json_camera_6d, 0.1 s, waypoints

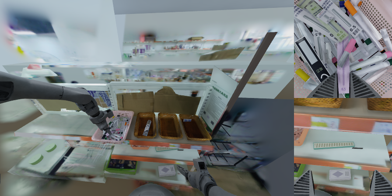R 275 472 583, 0 32 95, 100 -3 1, 119. L -313 288 704, 9 77 63, 74 37 -56, 23. Base. Camera 676, -2 -85 -52
{"right": {"position": [0.275, 0.472, 0.583], "rotation": [-0.031, -0.946, 0.321, 1.000, -0.029, 0.013], "gripper": 0.119}, "left": {"position": [-0.313, 0.288, 0.704], "rotation": [0.666, -0.517, 0.538, 0.740, 0.372, -0.560], "gripper": 0.023}, "base": [0.000, 0.000, 0.000]}

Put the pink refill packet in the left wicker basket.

{"right": {"position": [0.275, 0.472, 0.583], "rotation": [-0.032, -0.946, 0.323, 0.999, -0.031, 0.008], "gripper": 0.119}, "left": {"position": [-0.313, 0.289, 0.703], "rotation": [0.660, -0.528, 0.535, 0.745, 0.369, -0.555], "gripper": 0.016}, "base": [0.000, 0.000, 0.000]}
